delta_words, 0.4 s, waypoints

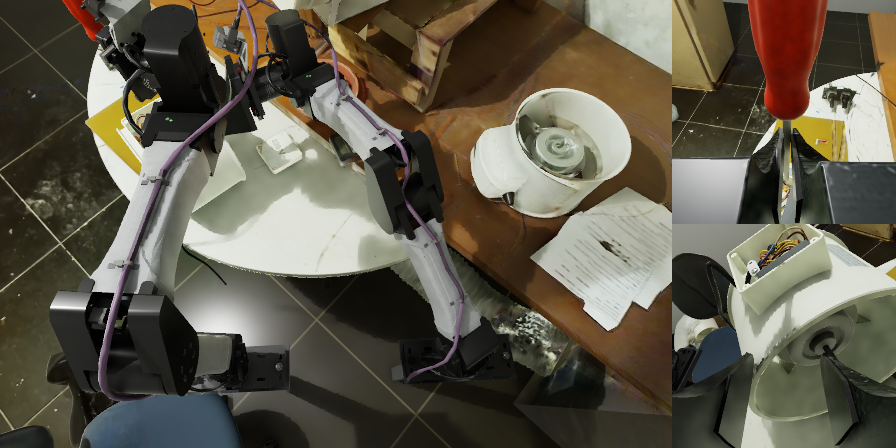R -217 608 456, -93 8 -35, -29 40 87, 56. L -318 442 444, -85 1 53, 53 0 85, 5. Camera 798, 0 92 38, 100 0 0

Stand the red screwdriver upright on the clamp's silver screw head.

R right 1 up 27 away 13 tipaway 4 cw 2 tipleft 2 close 1 L left 7 up 31 near 3 tipaway 2 cw 24 tipleft 1 close 5
